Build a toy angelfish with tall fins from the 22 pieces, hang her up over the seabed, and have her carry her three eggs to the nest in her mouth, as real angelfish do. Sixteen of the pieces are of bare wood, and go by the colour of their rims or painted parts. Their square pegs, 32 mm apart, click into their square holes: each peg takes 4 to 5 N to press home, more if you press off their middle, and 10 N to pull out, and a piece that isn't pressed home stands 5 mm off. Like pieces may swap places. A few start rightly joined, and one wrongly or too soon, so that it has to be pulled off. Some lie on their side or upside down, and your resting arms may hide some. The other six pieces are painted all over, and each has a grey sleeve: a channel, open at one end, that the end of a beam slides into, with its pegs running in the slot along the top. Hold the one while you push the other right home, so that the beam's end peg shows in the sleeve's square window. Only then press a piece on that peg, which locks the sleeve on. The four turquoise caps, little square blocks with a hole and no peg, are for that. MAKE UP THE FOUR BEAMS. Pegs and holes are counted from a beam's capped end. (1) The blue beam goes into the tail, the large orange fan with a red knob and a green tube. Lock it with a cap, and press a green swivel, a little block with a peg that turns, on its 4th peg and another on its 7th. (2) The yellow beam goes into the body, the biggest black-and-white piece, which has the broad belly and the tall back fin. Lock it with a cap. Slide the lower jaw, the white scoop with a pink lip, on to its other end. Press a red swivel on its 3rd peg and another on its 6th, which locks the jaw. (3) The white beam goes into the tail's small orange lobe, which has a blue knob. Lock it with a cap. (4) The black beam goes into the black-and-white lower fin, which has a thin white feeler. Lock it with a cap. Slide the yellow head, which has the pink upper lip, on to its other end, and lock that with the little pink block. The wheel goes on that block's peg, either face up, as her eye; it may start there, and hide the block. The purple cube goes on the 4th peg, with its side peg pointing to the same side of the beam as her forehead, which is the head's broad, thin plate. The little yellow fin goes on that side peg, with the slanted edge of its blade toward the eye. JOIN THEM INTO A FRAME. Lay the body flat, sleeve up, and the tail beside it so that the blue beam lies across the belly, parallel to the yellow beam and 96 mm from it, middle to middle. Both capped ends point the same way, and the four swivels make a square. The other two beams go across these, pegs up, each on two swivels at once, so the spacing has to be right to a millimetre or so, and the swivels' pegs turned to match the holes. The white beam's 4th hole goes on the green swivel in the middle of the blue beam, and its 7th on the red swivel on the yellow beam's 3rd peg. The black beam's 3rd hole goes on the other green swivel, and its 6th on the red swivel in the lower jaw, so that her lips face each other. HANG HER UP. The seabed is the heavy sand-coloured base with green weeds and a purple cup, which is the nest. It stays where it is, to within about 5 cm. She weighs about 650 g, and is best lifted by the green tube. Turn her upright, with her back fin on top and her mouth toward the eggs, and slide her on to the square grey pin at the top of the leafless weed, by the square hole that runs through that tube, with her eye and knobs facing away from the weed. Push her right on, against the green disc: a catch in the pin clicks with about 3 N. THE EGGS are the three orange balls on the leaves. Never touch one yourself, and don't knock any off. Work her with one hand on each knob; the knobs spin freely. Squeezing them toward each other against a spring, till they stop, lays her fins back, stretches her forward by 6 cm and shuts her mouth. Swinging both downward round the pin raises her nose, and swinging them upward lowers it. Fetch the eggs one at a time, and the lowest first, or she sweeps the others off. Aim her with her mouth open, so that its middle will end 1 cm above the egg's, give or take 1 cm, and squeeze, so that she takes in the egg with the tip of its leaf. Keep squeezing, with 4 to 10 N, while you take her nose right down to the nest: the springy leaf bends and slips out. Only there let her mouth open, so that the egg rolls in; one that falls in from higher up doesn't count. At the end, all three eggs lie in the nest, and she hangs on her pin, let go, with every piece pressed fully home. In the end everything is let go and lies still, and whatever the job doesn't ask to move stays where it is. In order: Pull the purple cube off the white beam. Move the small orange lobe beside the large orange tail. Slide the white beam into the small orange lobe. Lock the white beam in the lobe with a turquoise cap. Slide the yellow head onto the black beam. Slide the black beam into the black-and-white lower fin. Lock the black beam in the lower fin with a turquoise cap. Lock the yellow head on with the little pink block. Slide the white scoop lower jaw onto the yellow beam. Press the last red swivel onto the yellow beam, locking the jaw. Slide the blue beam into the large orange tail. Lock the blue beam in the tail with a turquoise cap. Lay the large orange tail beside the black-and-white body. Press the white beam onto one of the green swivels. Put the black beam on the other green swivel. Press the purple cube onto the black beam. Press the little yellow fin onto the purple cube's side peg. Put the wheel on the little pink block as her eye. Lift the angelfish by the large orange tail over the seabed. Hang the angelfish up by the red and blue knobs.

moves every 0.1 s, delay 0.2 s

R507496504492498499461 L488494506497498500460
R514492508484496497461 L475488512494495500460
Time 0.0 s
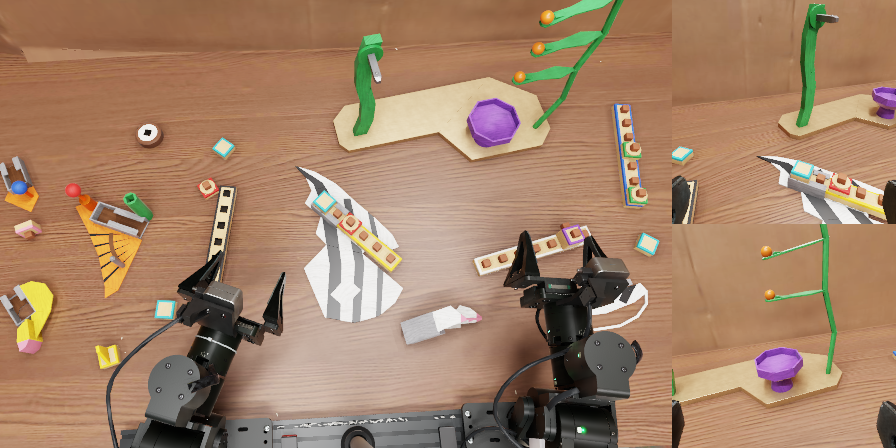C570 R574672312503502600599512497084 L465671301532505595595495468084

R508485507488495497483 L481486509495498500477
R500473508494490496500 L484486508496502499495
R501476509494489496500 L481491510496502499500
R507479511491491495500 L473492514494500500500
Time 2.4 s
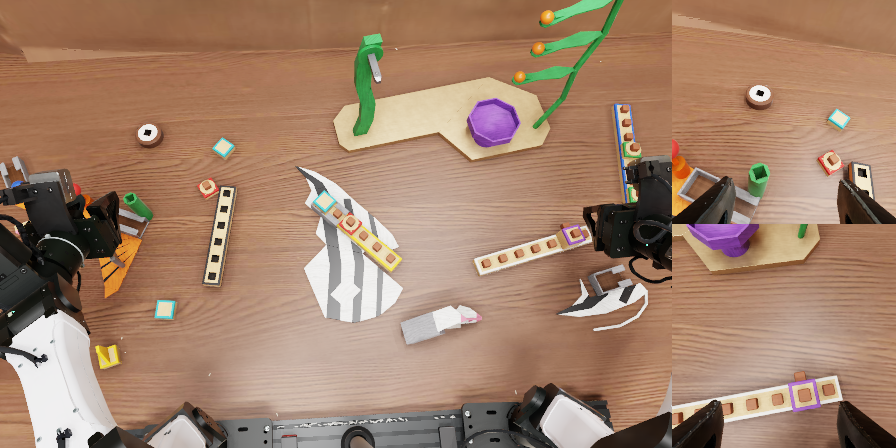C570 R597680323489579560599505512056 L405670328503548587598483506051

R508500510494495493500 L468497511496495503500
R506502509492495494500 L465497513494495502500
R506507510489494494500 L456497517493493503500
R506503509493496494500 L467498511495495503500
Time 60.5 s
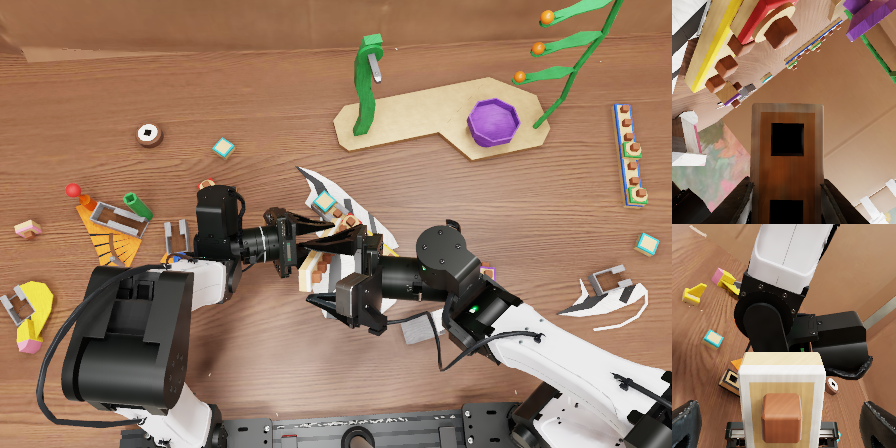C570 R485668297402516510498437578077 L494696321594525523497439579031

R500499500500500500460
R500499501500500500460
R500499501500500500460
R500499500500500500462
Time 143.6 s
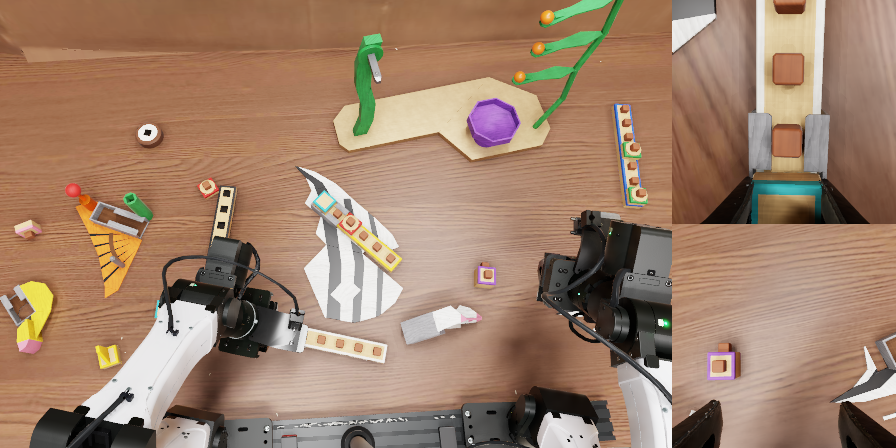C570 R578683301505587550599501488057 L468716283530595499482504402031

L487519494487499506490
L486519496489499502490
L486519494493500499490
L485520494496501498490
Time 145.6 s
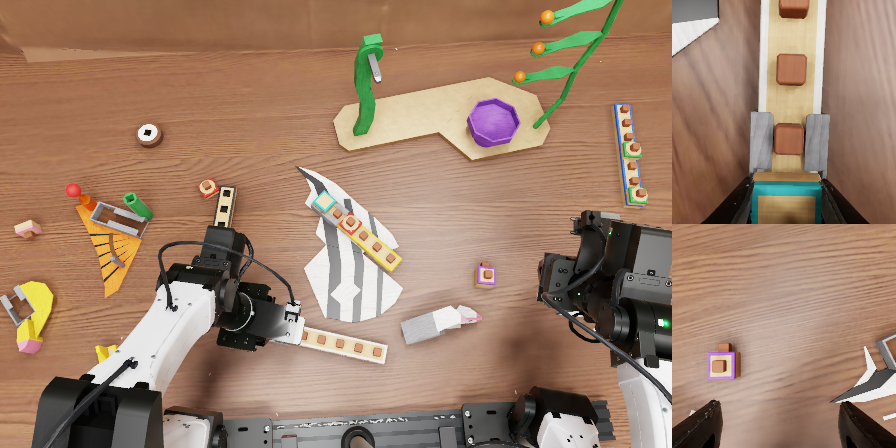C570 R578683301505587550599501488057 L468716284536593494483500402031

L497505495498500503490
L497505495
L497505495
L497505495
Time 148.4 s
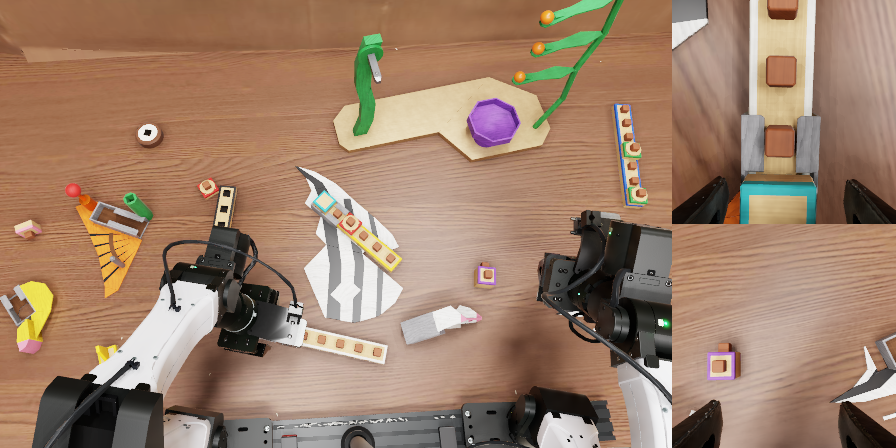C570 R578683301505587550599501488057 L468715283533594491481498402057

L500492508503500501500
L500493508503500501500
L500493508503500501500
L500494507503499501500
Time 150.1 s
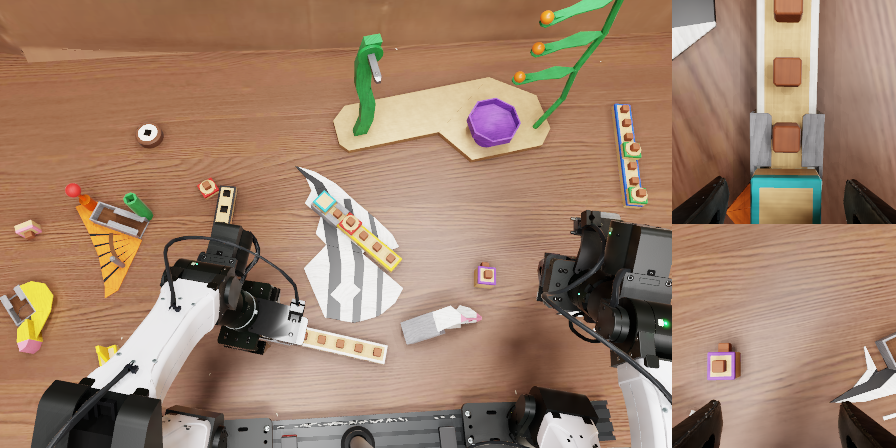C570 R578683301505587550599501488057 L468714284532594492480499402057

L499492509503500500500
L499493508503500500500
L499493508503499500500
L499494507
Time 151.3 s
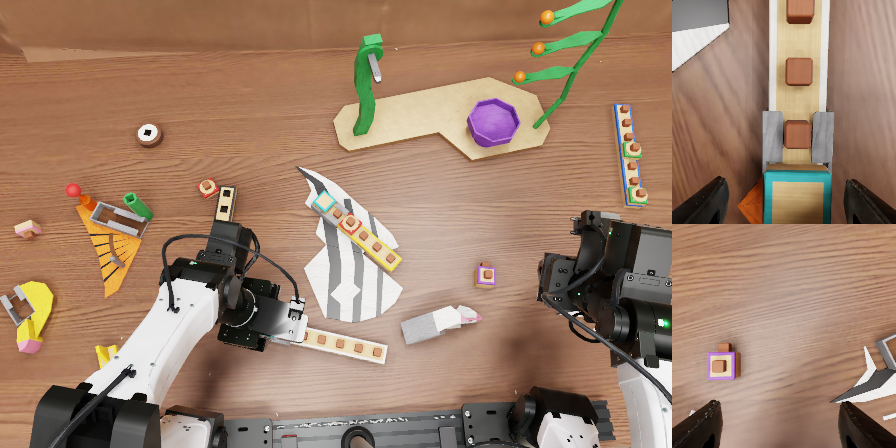C570 R578683301505587550599501488057 L468713285533594495481501402057

L499497503
L499497503
L499497503
L499497503
L499497503
L499497503
L499497503
L499498503
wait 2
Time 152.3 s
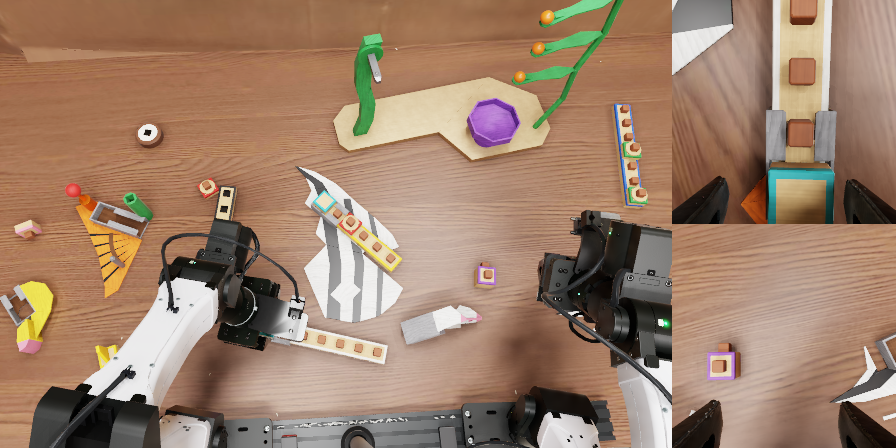C570 R578683301505587550599501488057 L468712285533594495480502402057

hold
L499502498499500501500
L499504496
L499504495498501501500
L499504495
L500504495
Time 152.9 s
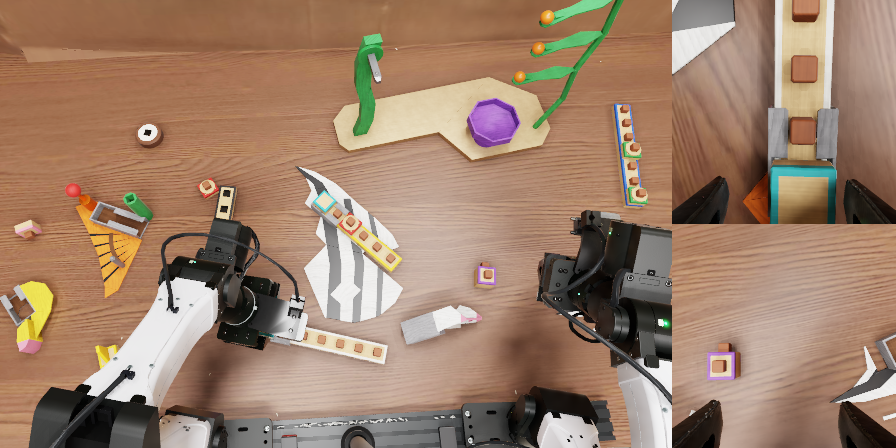C570 R578683301505587550599501488057 L468712286532595495480502402057

L500504495
L500504495
L500504495
L500504495
L499504496
L499504496
L499504496
L499504496
L500504496
L500504496
L499504496
L499504496498500500460
L499504496498500500460
L500504496498500500464
L500504496498500500471
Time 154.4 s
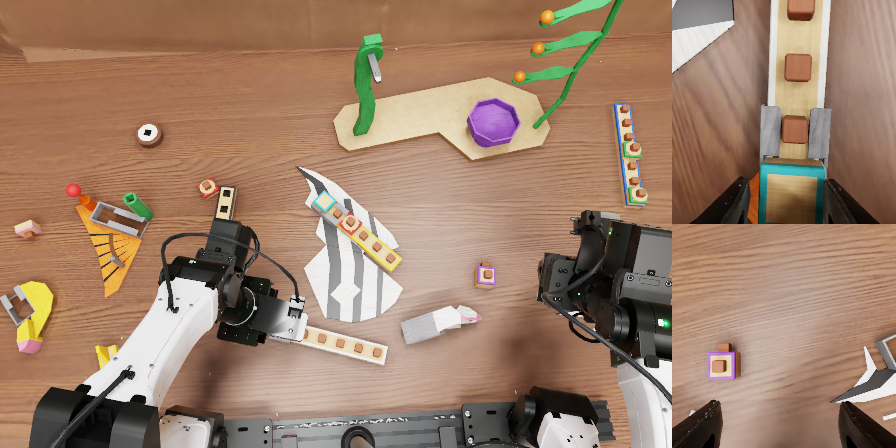C570 R578683301505587550599501488057 L468712286532595495480502402031

L500504496498500500471
L500504496498500500471
L500504496
L500504496
L500504496
L500503496
L499503496
L499503496
L500503496
L500503496
L500503496
L500503496
L500503496
L499503496
L499503496
L495510494498500503490
L491518493498500505490
L487521490496500508490
L484523488496500510490
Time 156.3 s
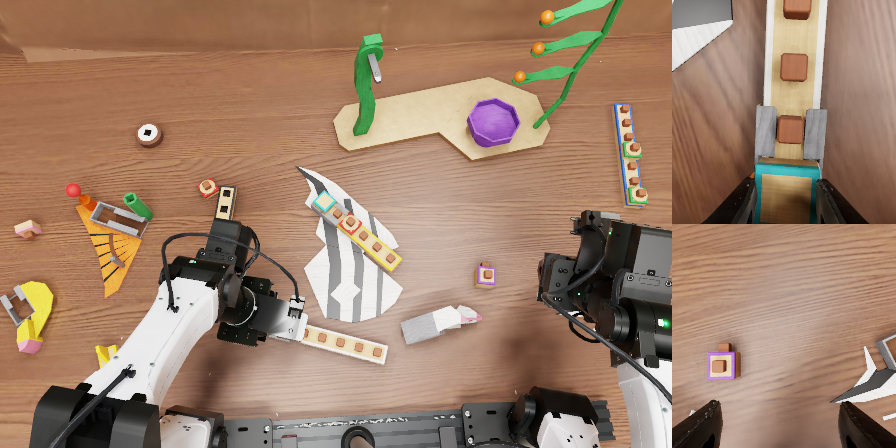C570 R578683301505587550599501488057 L468713285532595495480501402031

L485522489496500509490
L485521489496500509490
L485521489496500509490
L485521489496500509490
L485521489496500509490
L485521489496500509490
L489517492497500507490
L493512495498500504490
L497507498499500502490
L500503501500500500490
L500503501
L499505499
L499506498
L498506498
L498506498
L498506498
L498506498
L498506498
L499506498
L499506498
L498506498
L498506498
L498506498
L499506498499500501528
L499506498499500501528
L498505498499499501523
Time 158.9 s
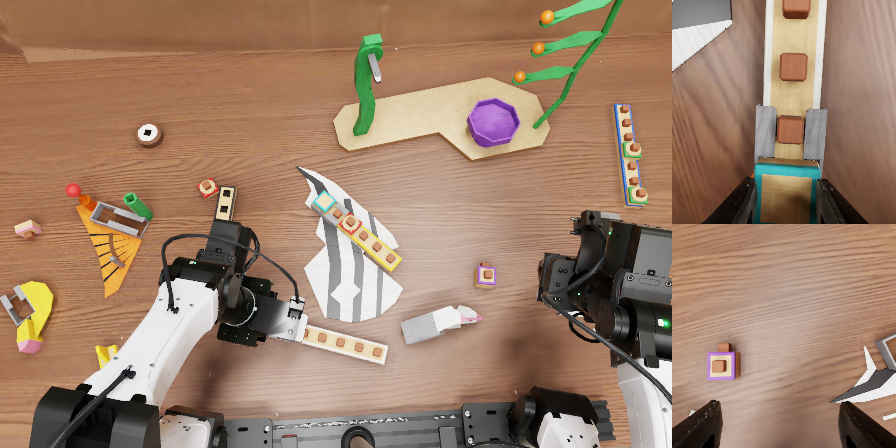C570 R578683301505587550599501488057 L468714284531595494480500402045

L500498506
L500496508503500500500
L500496508503500500500
L501496508503500500500
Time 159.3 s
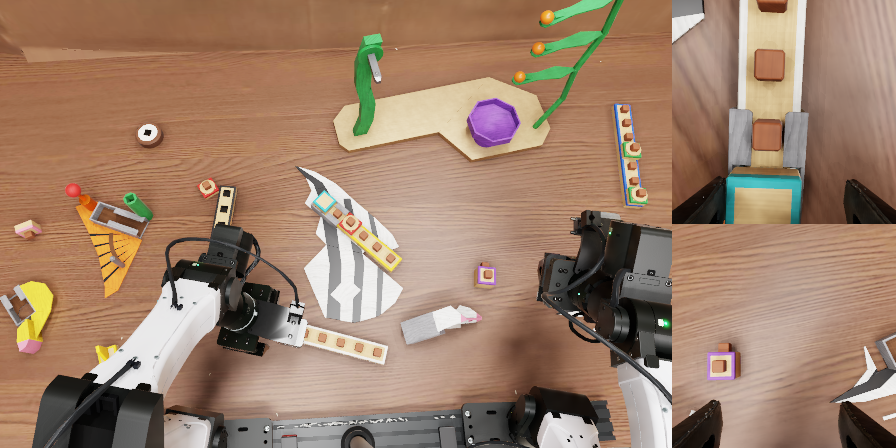C570 R578683301505587550599501488057 L467716283531595491480498402057

L501495508504500500500
L501495509504500500500
L500495509504499500500
L500495509504499500500
L501495508504500500500
L501495508504500500500
L501495509504500500500
L500495509504499500500
L500495509504499500500
L501495509504500500500
L501495508504500500500
L501495509504500500500
L500495509504499500500
L501486513506500503500
L502478517509500506500
L501470520511500512500
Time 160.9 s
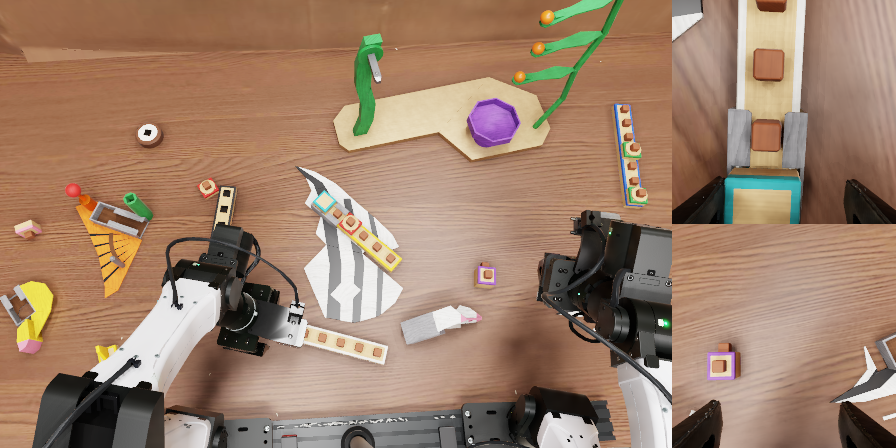C570 R578683301505587550599501488057 L467716283531595491480497402057

L501465522514500516500
L498470518512500519500
L495477512511500521500
L495486513510498515500
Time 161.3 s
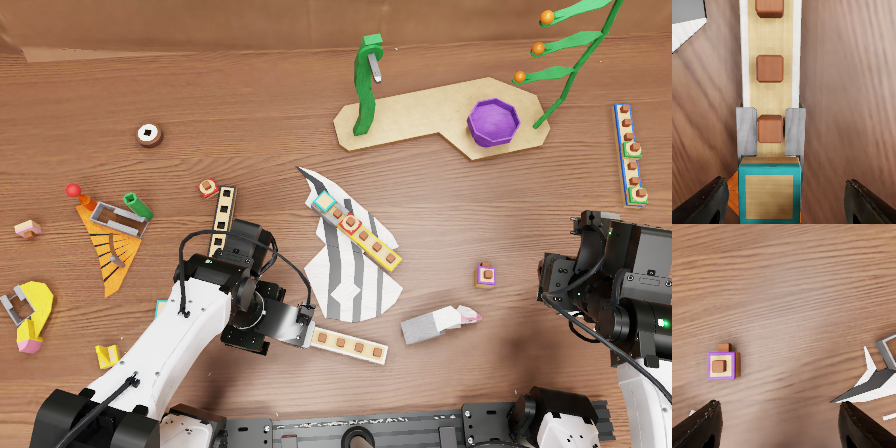C570 R578683301505587550599501488057 L468710283513599493475496403057

L497492515510497509500
L498495516508497504500
L500497513506498502500
L501500512506499501500
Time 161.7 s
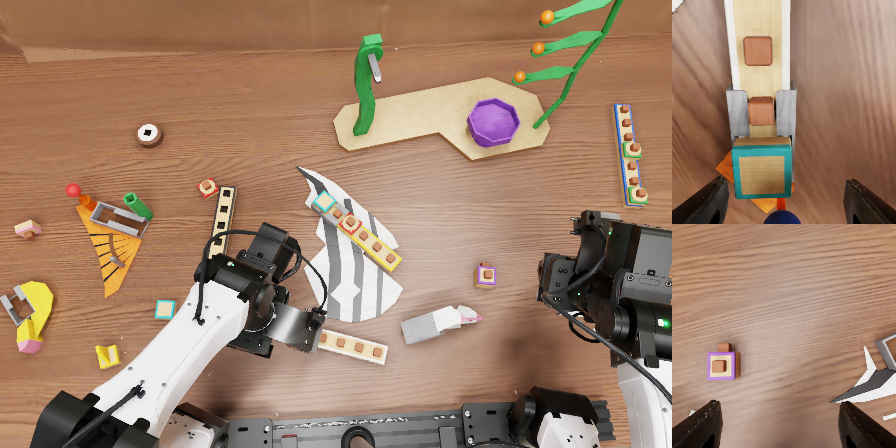C570 R578683301505587550599501488057 L466709283503600495476496403057

L501502510505499500500
L501501507504499500500
L501498507503499500500
L501496507504499500500
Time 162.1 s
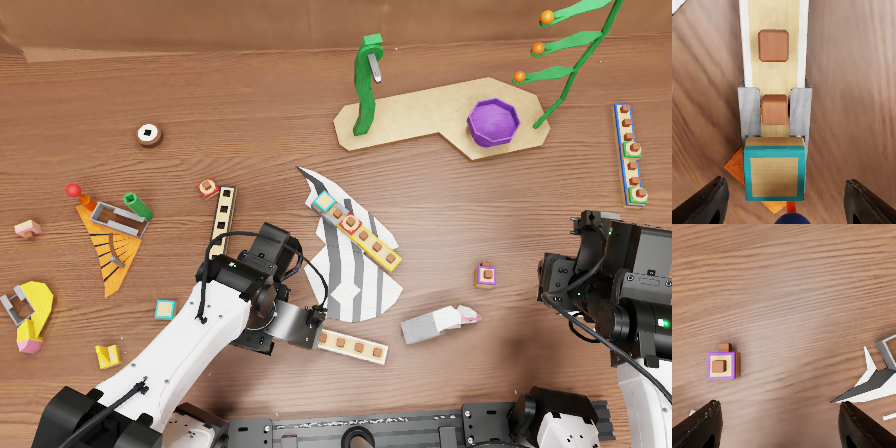C570 R578683301505587550599501488057 L466711284503600497477498403057

L501495508504499500500
L501495508504499500500
L501495508504500500500
L501495508504500500500
L502495508504499500500
L501495508504499500500
L501495508504500500500
L502495508504500500500
L502495508504500500500
L501495508504500500500
L501495508504500500500
L502495508504500500500
L502495508504500500500
L501495508504500500500
L501495508504500500500
L501495508504500500500
L501495508504500500500
L502495508504500500500
L502495508504500500500
L502495507503500500500
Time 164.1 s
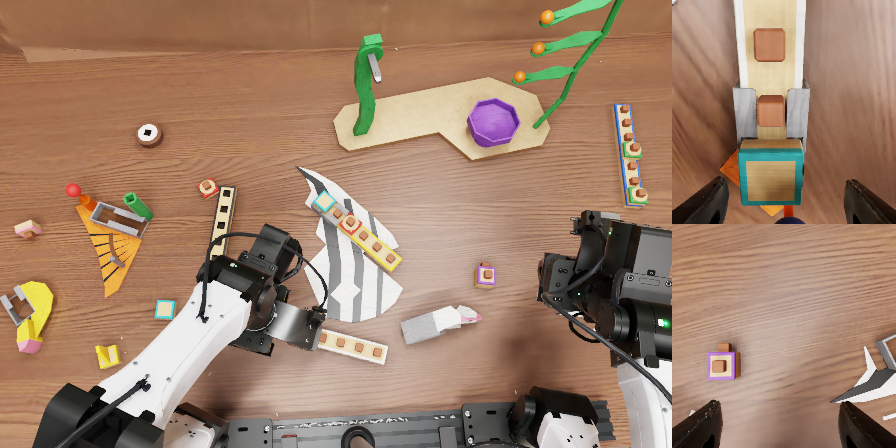C570 R578683301505587550599501488057 L466711284502600497477498403057

L502495506503500500500
L503495506503500499500
L503495506503500499500
L503495506503500499500
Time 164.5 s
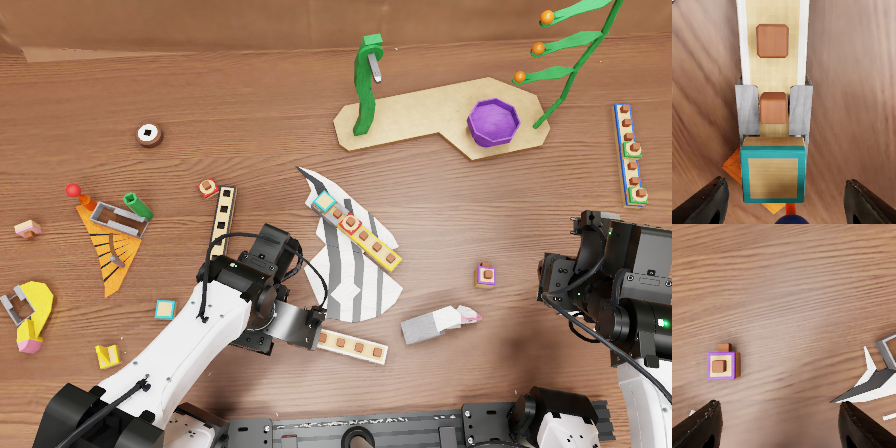C570 R578683301505587550599501488057 L466711284501600498477499403057

L503495506503500499500
L503495506503500499500
L503495506
L503495505
L503495505
L502496505
L502496504
L502496504
L502500504502499499493
L502503505502499499493
L502506504
L500507500
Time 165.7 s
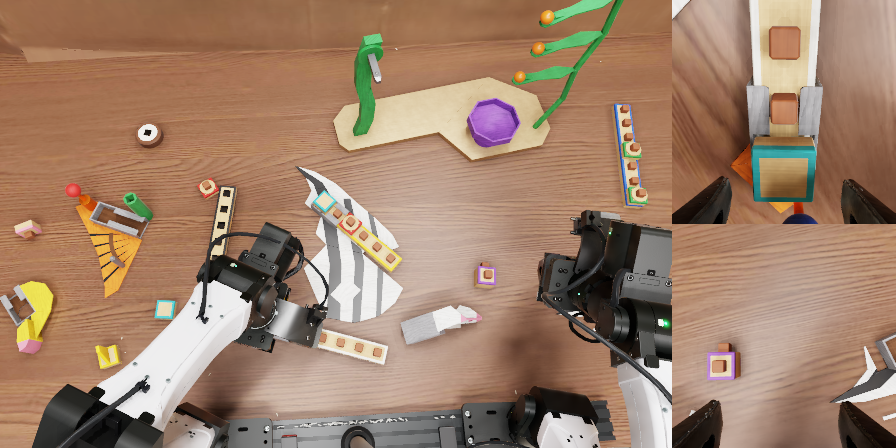C570 R578683301505587550599501488057 L467711286503600501477502403051

L498509497
L497512494
L496512493497500501500
L495512491496500501500
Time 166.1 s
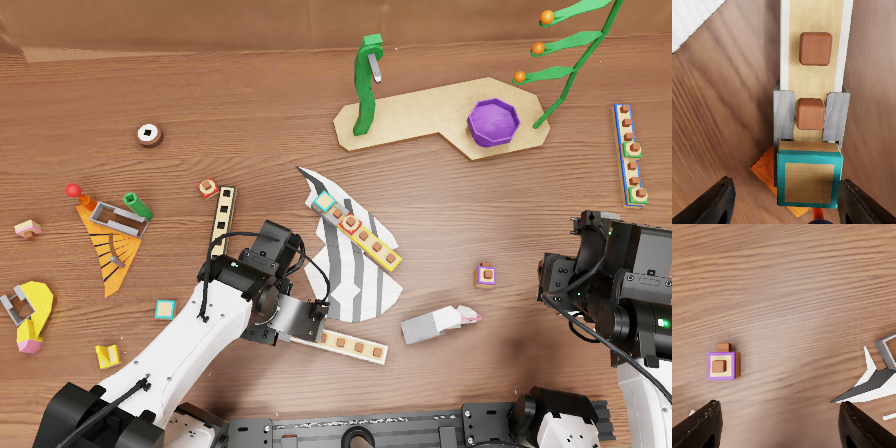C570 R578683301505587550599501488057 L468712289504600504477505403051

L496510492496500501500
L496509492496500501500
L496508492496500501500
L496508492496500501500
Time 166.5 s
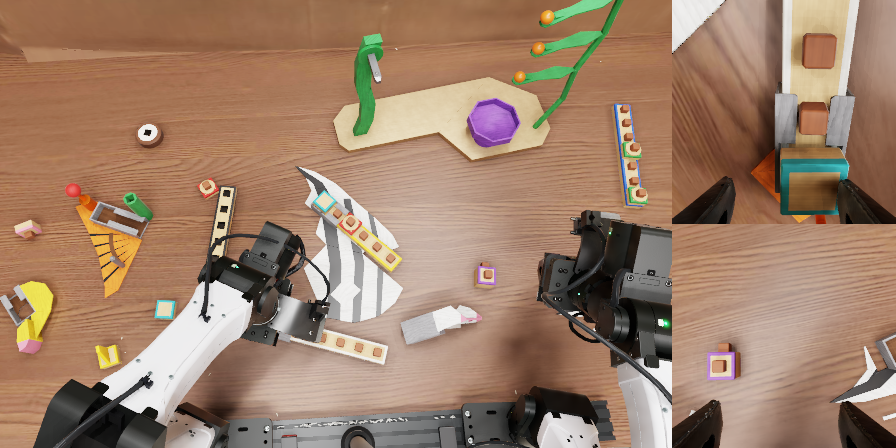C570 R578683301505587550599501488057 L468713288504600504477505403051

L496508492496500501500
L496508492496500501500
L496508492496500501500
L497508492496500501500
L497508492497500501500
L497508492497500501500
L497507492497500501500
L497507492497500501500
L497507492497500501500
L497507492497500501500
L496509491496500501510
L496510489495500502510
L495512486494500502505
L494513484493500502500
L494512485493500502500
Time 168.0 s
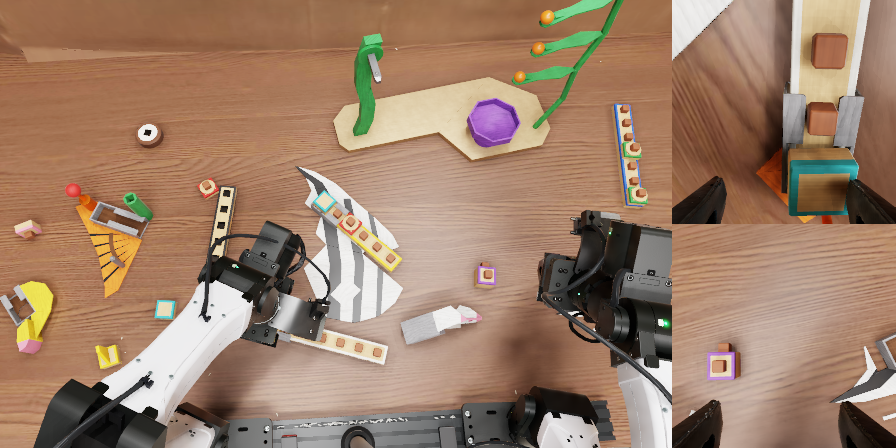C570 R578683301505587550599501488057 L468712289504600506477506403060

L495512485493500502500
L495512485493500502500
L495512485493500502500
L495512485493500502500
L495512485493500502500
L495512485493500502500
L495512485493500502500
L495512486493500502500
L494512486493500502500
L495511486493500502500
L495511486494500502500
L495511485493500502500
L495512485493500502500
L495512486493500502500
L495512485493500502500
L495511485493500502500
L495511486493500502500
L495512486493500502500
L495512485493500502500
L497499491496500501500
L499486497499500500500
L497475492497500501500
L498463493497500501500
L504447506503500498500
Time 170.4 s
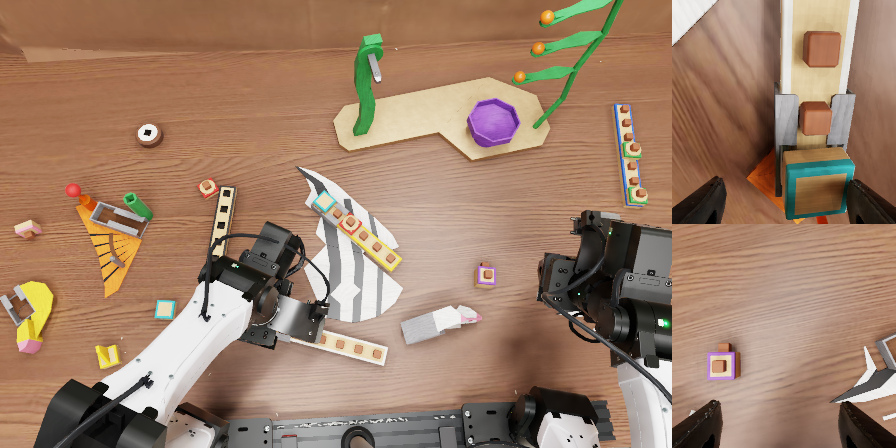C570 R578683301505587550599501488057 L466710284500600497477497403060

L507439512506500496500
L507450511506500496500
L506463510506500496500
L505490506504500497500
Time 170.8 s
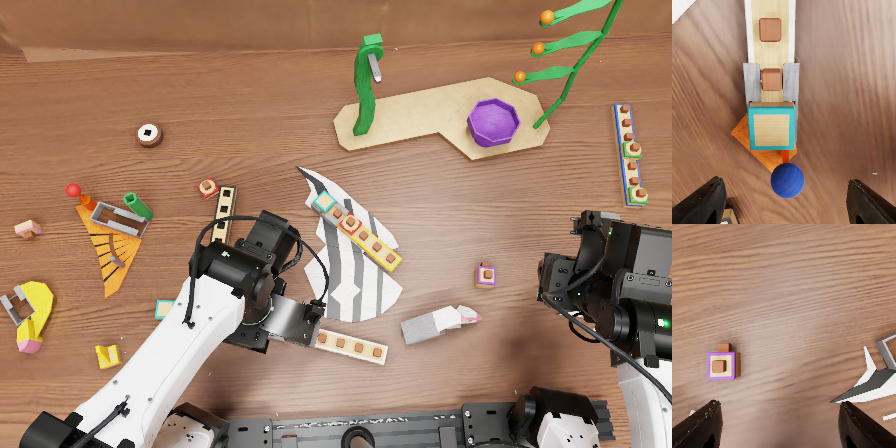C570 R578683301505587550599501488057 L466697285500600497477497403060

L504505505504500497500
L503508502503500497500
L501512498
L501512499
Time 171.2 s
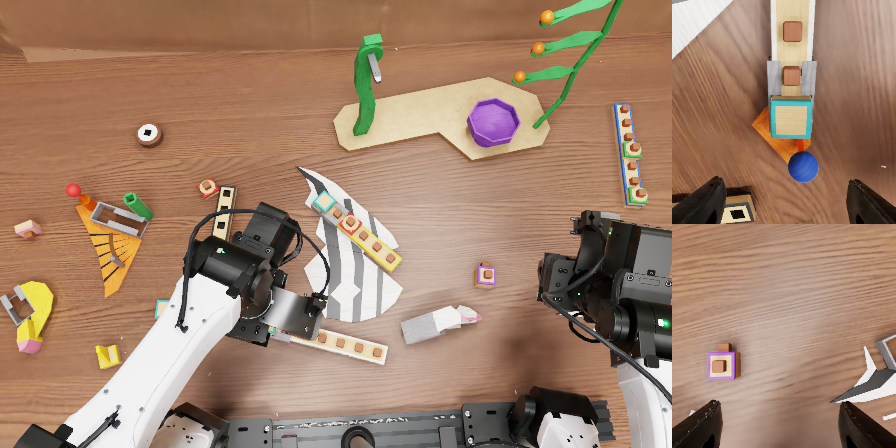C570 R578683301505587550599501488057 L466698286501600500477500403060

L501511499
L501506499
L502505500
L502506500
